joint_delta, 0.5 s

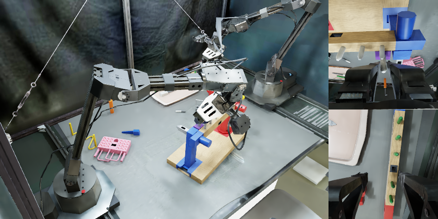R joints -54 -19 46 -8 47 29, 234 -319 102, 26 6 -96, 21 -98 0, 44. L joints -26 22 -17 22 102 55, -96 73 194, 46 9 -88, -17 99 1, 9. Camera -573 586 755, 63 -49 -60, -62 -79 0

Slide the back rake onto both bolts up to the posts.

R458536537489431521501 L500500500500500500491
